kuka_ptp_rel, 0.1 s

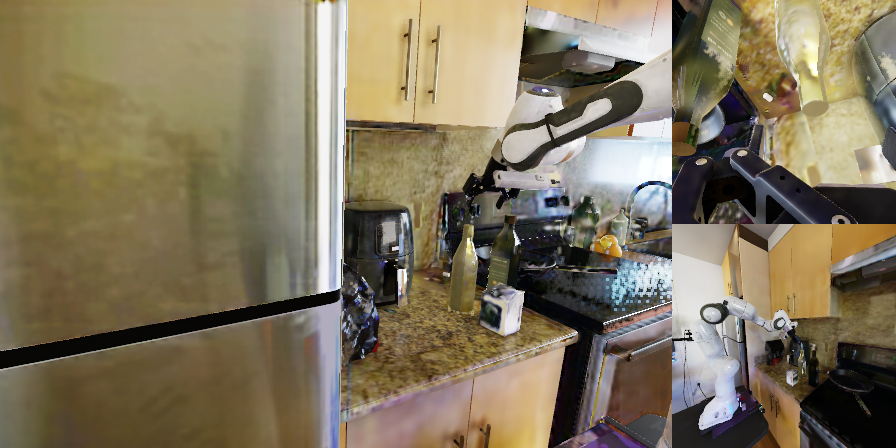R joints 22 -18 -32 -129 -18 145 18, 586 -120 346, 49 -11 -86, 33 94 7, 88. Camera -168 653 507, 90 -37 -22, -38 -93 1

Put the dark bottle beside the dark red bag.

PTP_REL {A1 -0.10, A2 0.82, A3 -1.09, A4 1.04, A5 0.85, A6 -0.59, A7 -1.61}
